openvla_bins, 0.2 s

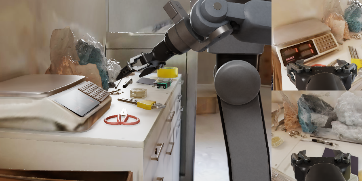R 109 -142 1580, -79 61 -5, -19 -18 97, 86. L -21 -35 969, -67 48 57, 60 -11 80, 103. Camera 276, 0 -98 -19

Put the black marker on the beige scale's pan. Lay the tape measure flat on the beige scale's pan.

117 131 132 129 106 123 147 129 128 150 124 153 130 255
